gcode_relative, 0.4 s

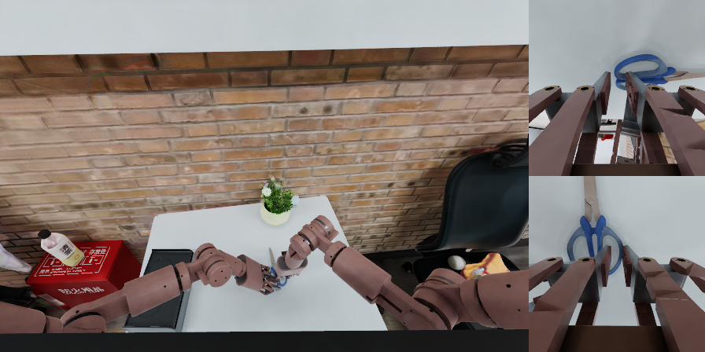R 400 -75 20, 19 3 -98, 17 -99 0, 15. L 370 -39 23, 8 -57 -82, 99 14 0, 19. Base. Camera 58 1 839, 72 0 -69, -1 -100 0

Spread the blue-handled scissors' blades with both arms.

T1 G91 G1 X1.3 Y-3.6 Z-1.7 A-0.4 B-0.1 C0.0 S0.0
T2 G91 G1 X-0.4 Y-0.5 Z0.1 A0.2 B0.0 C0.1 S1.5
